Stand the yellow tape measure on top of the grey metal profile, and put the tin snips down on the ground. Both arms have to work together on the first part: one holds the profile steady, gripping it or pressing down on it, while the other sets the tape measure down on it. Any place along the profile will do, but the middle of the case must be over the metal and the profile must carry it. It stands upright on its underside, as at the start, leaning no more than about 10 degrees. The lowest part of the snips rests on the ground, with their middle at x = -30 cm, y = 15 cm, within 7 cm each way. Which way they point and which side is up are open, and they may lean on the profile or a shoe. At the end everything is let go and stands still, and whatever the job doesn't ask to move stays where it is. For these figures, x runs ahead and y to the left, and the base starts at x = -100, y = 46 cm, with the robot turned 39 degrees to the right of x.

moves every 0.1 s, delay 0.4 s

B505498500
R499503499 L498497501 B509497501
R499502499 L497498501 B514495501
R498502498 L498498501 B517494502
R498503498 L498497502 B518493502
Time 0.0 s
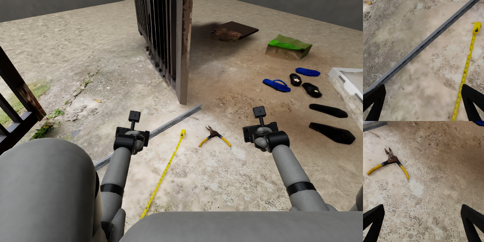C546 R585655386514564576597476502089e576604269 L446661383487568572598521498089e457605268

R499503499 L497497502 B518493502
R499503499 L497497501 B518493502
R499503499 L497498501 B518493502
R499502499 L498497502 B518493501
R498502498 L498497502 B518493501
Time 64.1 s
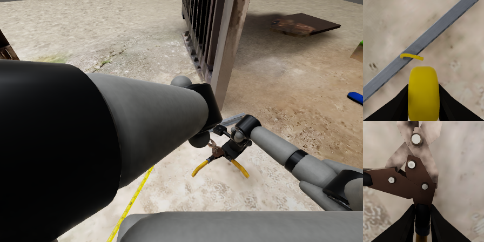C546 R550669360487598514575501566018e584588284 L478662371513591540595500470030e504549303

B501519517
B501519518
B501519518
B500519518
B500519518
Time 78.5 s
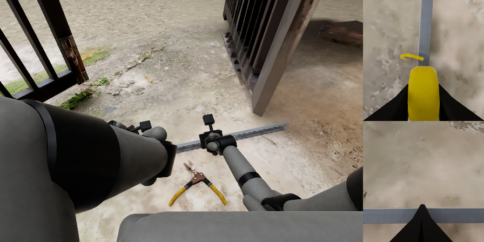C546 R528672388483570570597499525000e554602279 L457665367541590513531499405030e486577301

R500511496
R500500500500500500500
R500500500
R500503499
R500504498
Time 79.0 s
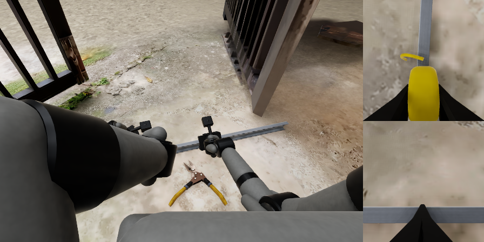C546 R527673388482569570597499525000e553601280 L457665367541590513531499405030e486577301

R500504497
R500504498
R500504498
R500503498
R500505496
R500505497
R501504497
R501503498
R501509493
R501511492
R501511492
R502509493
R502509493
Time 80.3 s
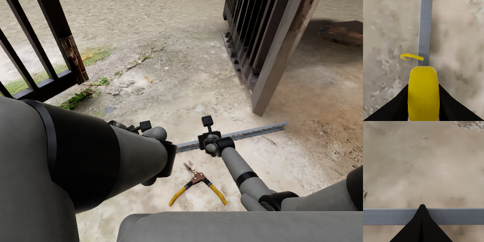C546 R527673388482569570597500525000e553601280 L457665367541590513531499405030e486577301

R502510492
R502510492
R502510492
R502510492
R503510492
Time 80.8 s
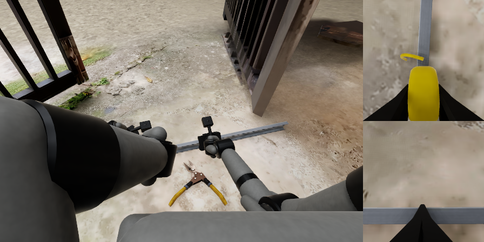C546 R527673388482568571597500525000e553602279 L457665367541590513531499405030e486577301

R503510493
R503511492
R502511492
R502511492
R503511492
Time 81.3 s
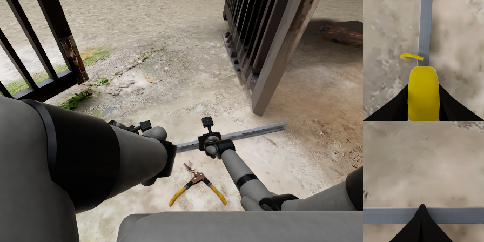C546 R527673388481567572597500525000e553602279 L457665367541590513531499405030e486577301

R503512491
R502512491
R503512491
R503512491 L500504501500499500490
R503513490 L500507501
R503513490 L500506500
R503513490 L500507499
R503513490 L500509499
R503513490 L500509499
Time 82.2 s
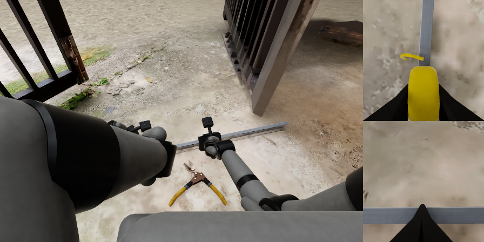C546 R527673388481567572597500525000e553602279 L457665368541590513531500405030e485577300

R503514490 L500508498
R503514490 L500507498
R503514489 L501506499
R503514489 L501507499
R503514489 L501507499
